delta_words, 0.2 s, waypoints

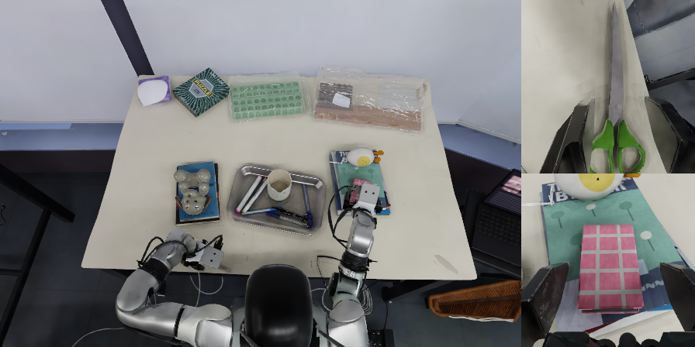R 294 971 418, 25 54 80, 96 -1 -29, 74. L -186 1022 229, 24 97 -10, -34 -1 -94, 39. Camera 1052, -2 89 45, 100 2 0

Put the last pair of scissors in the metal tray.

R right 0 tipaway 1 open 1 L left 6 up 2 away 4 tipaway 1 ccw 2 tipleft 1 open 1
